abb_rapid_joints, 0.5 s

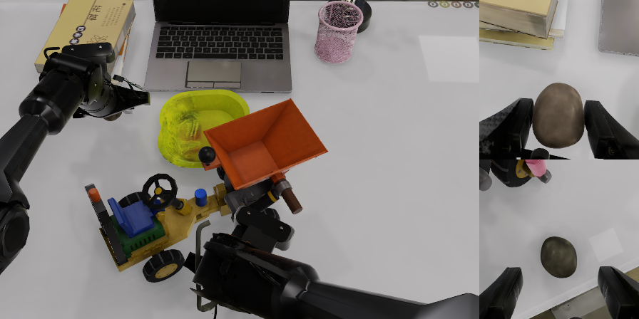R joints 54 101 -65 -19 52 97, 236 -51 56, 23 -11 -97, -47 -88 -1, 68. L joints -14 144 -127 11 52 -24, 583 190 47, 49 2 -87, 4 -100 0, 44. Camera 6 -37 726, 56 -1 -83, -1 -100 0
T_ROB_R: MoveAbsJ [53.7,101.2,-65.4,-18.8,52.3,97.0], vmax, fine, tool0;
T_ROB_R: g_MoveTo 68.1;
T_ROB_L: MoveAbsJ [-14.1,144.2,-126.7,11.2,51.8,-24.2], vmax, fine, tool0;
T_ROB_L: g_MoveTo 44.0;

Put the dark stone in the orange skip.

T_ROB_R: MoveAbsJ [52.1,104.4,-63.2,-20.2,46.6,97.9], vmax, fine, tool0;
T_ROB_R: g_MoveTo 68.5;
T_ROB_L: MoveAbsJ [-14.1,144.4,-126.7,11.2,51.8,-24.2], vmax, fine, tool0;
T_ROB_L: g_MoveTo 0.0;
